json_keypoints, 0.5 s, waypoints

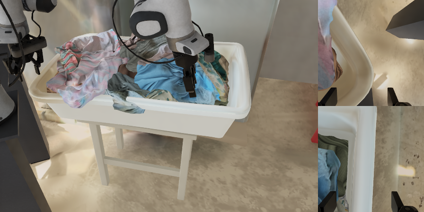R 647 -418 316, 25 -11 -96, -48 -88 -2, 73. L 110 -77 279, -4 -3 -100, -88 -47 5, 68. Camera 250 -1094 901, 28 70 -65, 93 -36 1
{"right": {"points": [617.4, -404.8, 431.7, 669.3, -377.2, 317.2, 625.2, -458.8, 315.2]}, "left": {"points": [114.8, -73.8, 399.0, 71.4, -97.9, 281.3, 148.8, -57.0, 277.0]}}

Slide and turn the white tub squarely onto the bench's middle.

{"right": {"points": [619.1, -405.8, 431.1, 671.0, -378.1, 316.6, 627.0, -459.9, 314.6]}, "left": {"points": [115.6, -76.0, 397.7, 72.4, -100.1, 280.0, 149.3, -59.7, 275.6]}}
